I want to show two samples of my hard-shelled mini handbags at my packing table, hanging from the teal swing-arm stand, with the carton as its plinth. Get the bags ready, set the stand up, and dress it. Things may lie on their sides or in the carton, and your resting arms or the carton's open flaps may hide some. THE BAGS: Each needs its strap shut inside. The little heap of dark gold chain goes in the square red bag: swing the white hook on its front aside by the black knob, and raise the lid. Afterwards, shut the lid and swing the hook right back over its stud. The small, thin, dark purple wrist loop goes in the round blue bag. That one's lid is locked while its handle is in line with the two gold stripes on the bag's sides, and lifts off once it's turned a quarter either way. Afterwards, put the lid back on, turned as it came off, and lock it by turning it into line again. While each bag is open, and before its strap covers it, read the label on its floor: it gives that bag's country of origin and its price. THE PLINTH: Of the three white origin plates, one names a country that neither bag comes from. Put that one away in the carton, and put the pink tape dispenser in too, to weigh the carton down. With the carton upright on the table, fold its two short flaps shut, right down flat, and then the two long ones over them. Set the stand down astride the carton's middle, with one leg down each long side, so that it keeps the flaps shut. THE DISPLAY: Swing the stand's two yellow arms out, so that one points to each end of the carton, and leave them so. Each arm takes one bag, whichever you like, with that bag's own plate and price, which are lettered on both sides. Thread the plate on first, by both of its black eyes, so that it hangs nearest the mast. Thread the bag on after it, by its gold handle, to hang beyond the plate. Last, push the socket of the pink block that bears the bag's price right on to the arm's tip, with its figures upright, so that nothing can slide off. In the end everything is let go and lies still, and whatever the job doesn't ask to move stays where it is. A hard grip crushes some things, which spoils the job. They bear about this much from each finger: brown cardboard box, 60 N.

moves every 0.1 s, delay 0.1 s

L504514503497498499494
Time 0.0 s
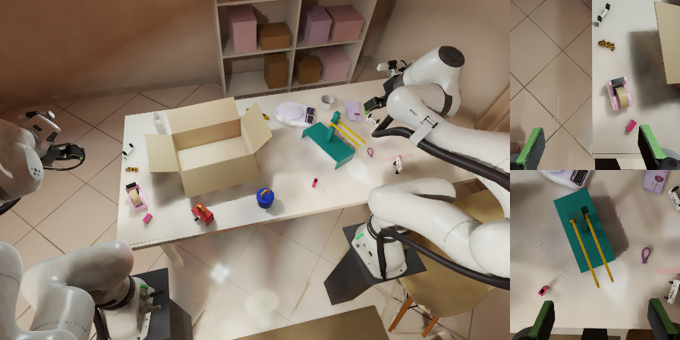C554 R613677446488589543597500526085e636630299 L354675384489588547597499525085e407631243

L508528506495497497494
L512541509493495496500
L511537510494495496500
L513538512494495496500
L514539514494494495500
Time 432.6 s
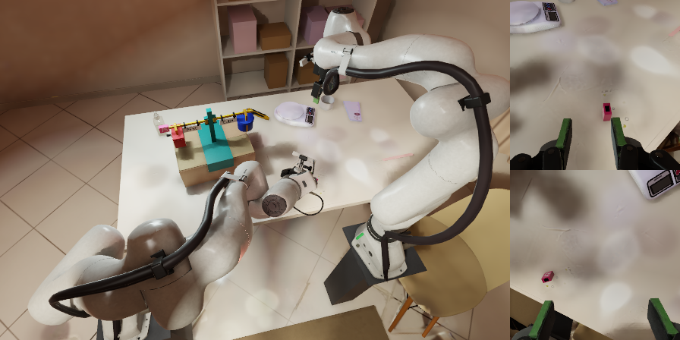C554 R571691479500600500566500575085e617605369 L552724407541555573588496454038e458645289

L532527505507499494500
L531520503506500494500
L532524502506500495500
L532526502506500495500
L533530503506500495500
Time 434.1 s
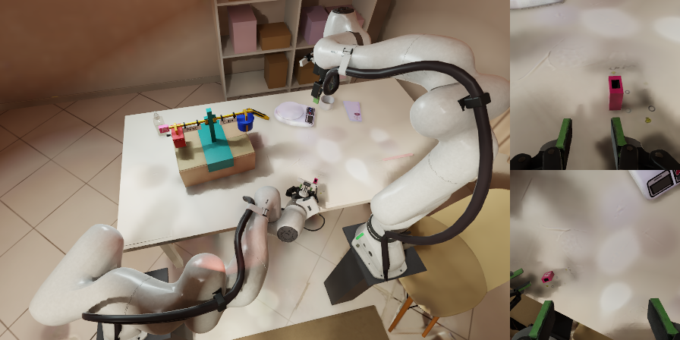C554 R571691479500600500566500575085e617605369 L560763415534546582592503461038e469691289

L528495501502501495500
L527494499502501495500
L527494497502501495500
L526494497502502495500
L525493496502502496500
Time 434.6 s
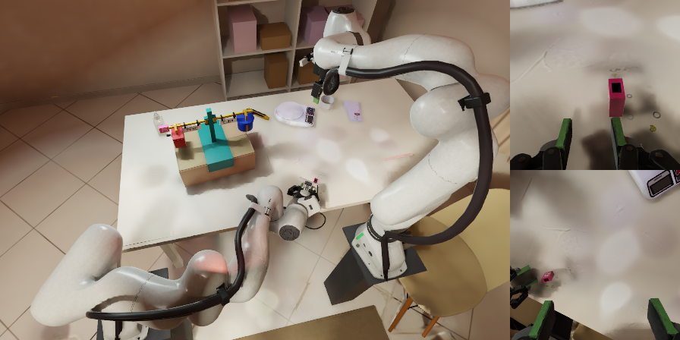C554 R571691479500600500566500575085e617605369 L562766418533545583592503461038e469695293

L523491496501502496500
L523488494501501495500
L522486493501501495500
L522486492501501495500
L521486492501502495500
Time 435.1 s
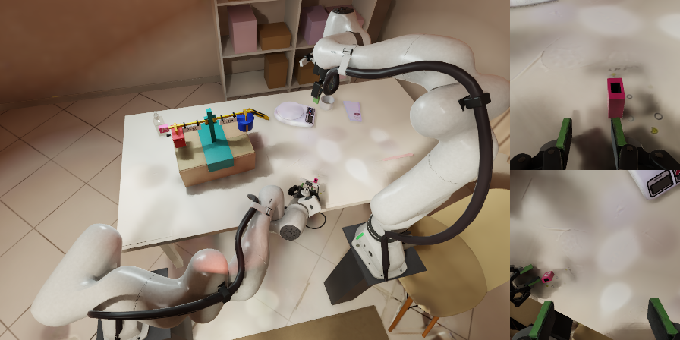C554 R571691479500600500566500575085e617605369 L563768419534545583592503461038e469697295

L517488493501501496500
L511493495
L504497497
hold
L498500500
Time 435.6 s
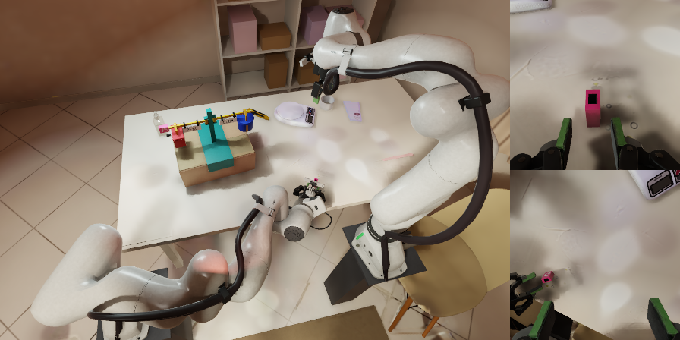C554 R571691479500600500566500575085e617605369 L568764417536543583592500460038e469698295

L497500500
L498499500
L498498500
L498498500
L498499500
L498499500
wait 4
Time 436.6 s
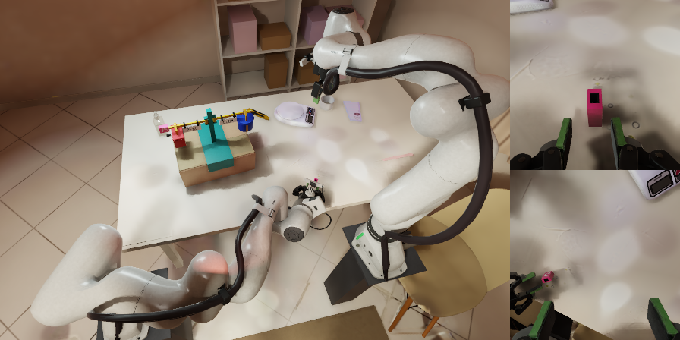C554 R571691479500600500566500575085e617605369 L568765418536542583592500460038e469699295

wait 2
L505502506
L508503511499501500500
L511505515
L511505515
L512508515
L511510512
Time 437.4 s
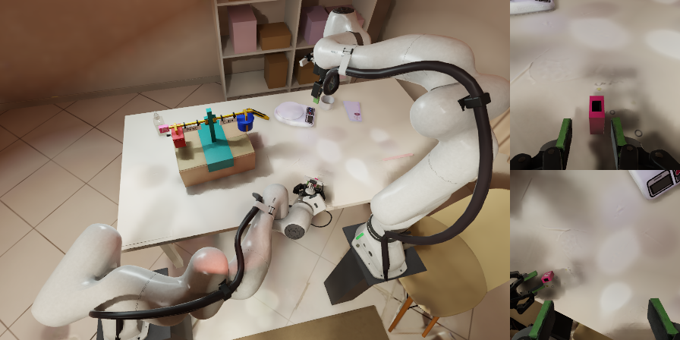C554 R571691479500600500566500575085e617605369 L568764420536542583592499461038e469699297

L511512511
L511512510501503502500
L511512511501503502500
L511511512501502502500e499505525
L510509510501502502500e499502522
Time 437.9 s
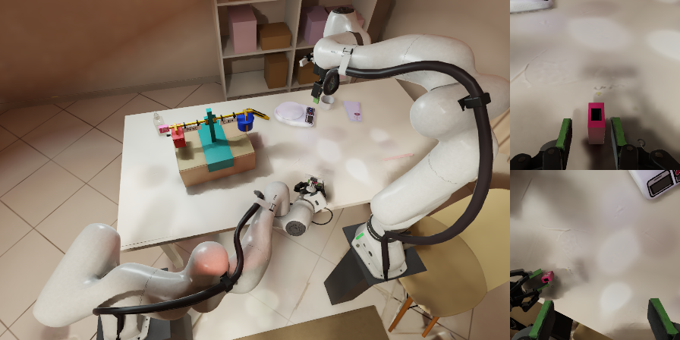C554 R571691479500600500566500575085e617605369 L570766423536543583592499461038e469700301

L509506508
L507503505
L506502504
L506502503
L505502503
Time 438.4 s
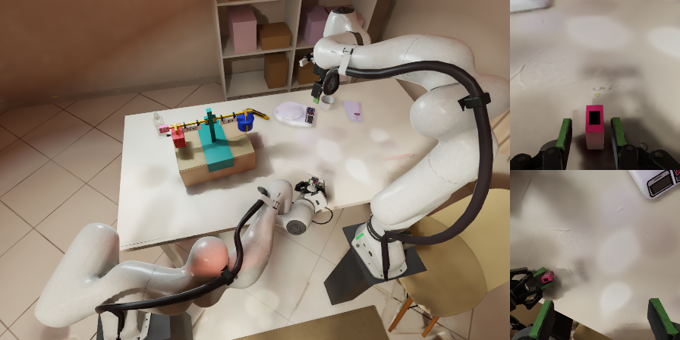C554 R571691479500600500566500575085e617605369 L571768425536543583592500460038e469700305

L503501503
L501501502
hold
L500502499
L500502498
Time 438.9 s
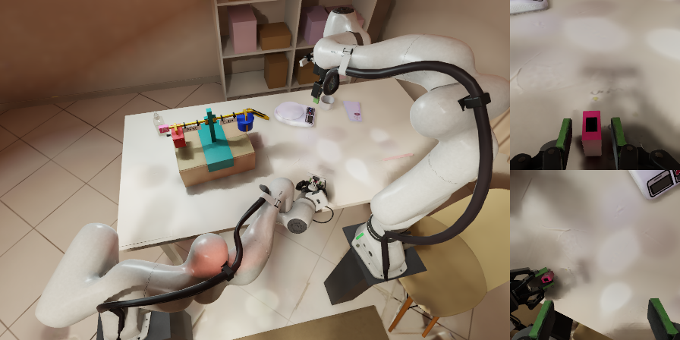C554 R571691479500600500566500575085e617605369 L572767426537543583591500459038e469700307

L499502498
L499502499
L499501499
hold
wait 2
L500500499500500500462
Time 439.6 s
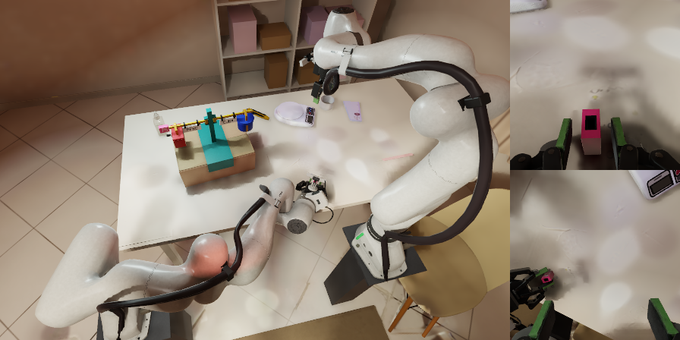C554 R571691479500600500566500575085e617605369 L572768426537543583591500459038e469700307

L499500499500500500462
L499500499500500500466
L499500500500500500475
L499500500500500500483
L499500500500500500483
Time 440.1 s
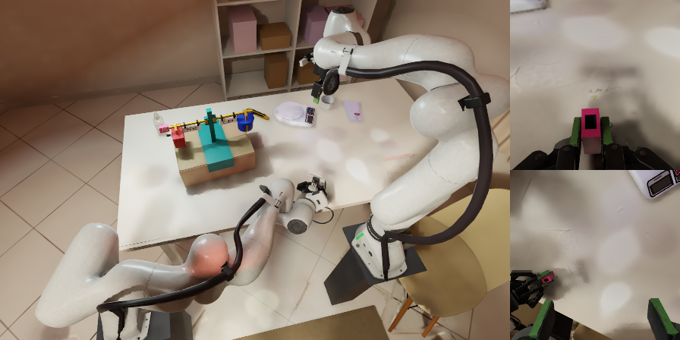C554 R571691479500600500566500575085e617605369 L572768425537543583591500459017e469700307

L499500500500500500483
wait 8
L497480501498498498490
L495460502497497497490
L489448505491493493490
L484444506486489489490
L479449506482486488490
L476454506480485488490
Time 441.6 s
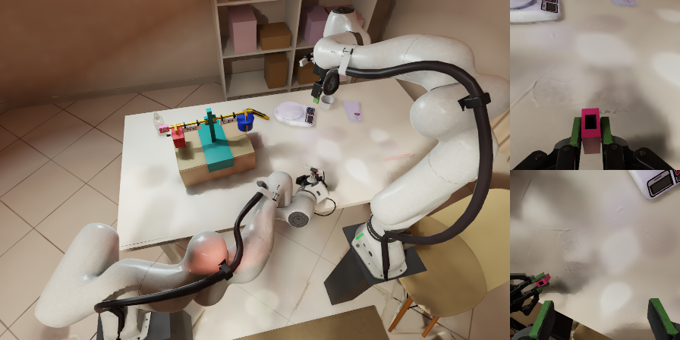C554 R571691479500600500566500575085e617605369 L569755428534544583594491467017e470690305

L475459505480484488490
L475460506479483488490
L476461507480483487490
L476461508480483487490
L477462509480484486490
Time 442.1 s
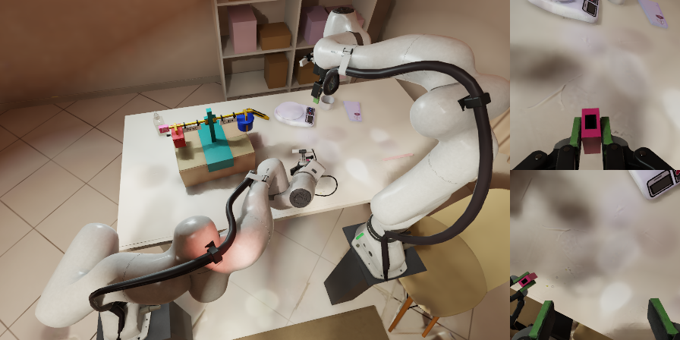C554 R571691479500600500566500575085e617605369 L559741433524556580595470493017e469670306

L478463510480484485490
L478464512481484485490
L479463513481484484490
L480464514481483483490
L480465515481483483490
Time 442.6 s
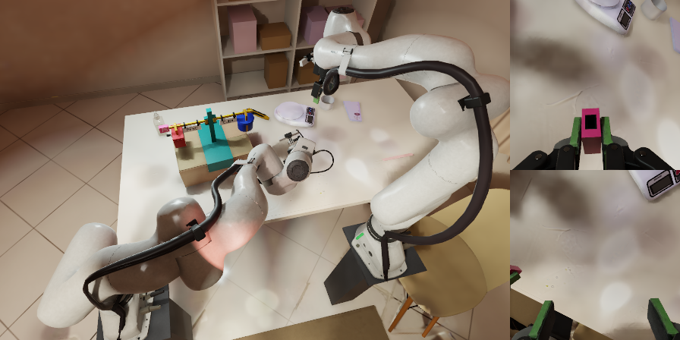C554 R571691479500600500566500575085e617605369 L549730438517567572587455521017e464656310

L481465516482483483490
L482465517482484483490
L483466519482484483490
L484465520482484482490
L485464522483484483490
